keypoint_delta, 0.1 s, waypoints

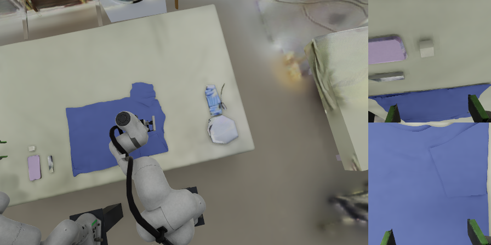R -267 1264 178, 0 100 -1, 22 -1 -98, 88. L -1074 1299 65, 56 82 13, -23 0 97, 84. Camera 1449, 0 98 17, 100 0 0

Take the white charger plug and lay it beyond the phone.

R499500499503500497501501506 L495492502501499502502498493
